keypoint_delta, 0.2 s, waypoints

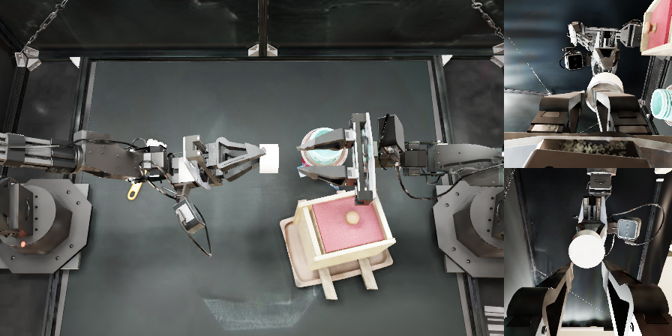R 73 699 261, -100 0 0, 0 1 -100, 29. L 0 680 263, 99 -17 0, 17 99 -1, 7. Camera 959, -2 94 33, 100 2 0

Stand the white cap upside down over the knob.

R483500501499499537499499462 L500500500499493500501507500
